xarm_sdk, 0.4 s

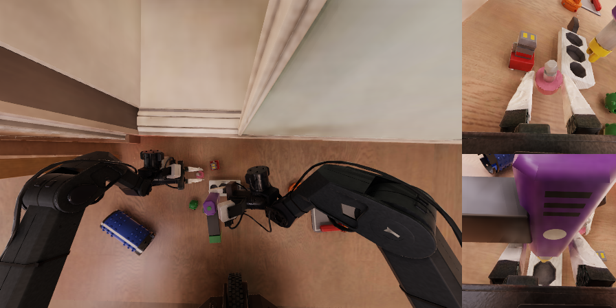R 191 69 133, -10 91 -39, 99 11 0, 44. L 255 136 50, -1 -96 -28, -94 -8 32, 29. Camera 357 7 605, -3 0 -100, -1 -100 0
right.set_servo_cartesian([191.0, 68.9, 132.9, -180.0, -66.9, 96.1])
right.set_gripper_position(372)
left.set_servo_cartesian([255.3, 135.6, 50.0, 130.8, -64.8, -38.9])
left.set_gripper_position(245)

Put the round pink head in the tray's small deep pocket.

right.set_servo_cartesian([193.9, 3.1, 142.4, -172.5, -58.2, 86.9])
right.set_gripper_position(0)
left.set_servo_cartesian([255.2, 135.6, 49.8, 130.9, -64.8, -39.0])
left.set_gripper_position(0)
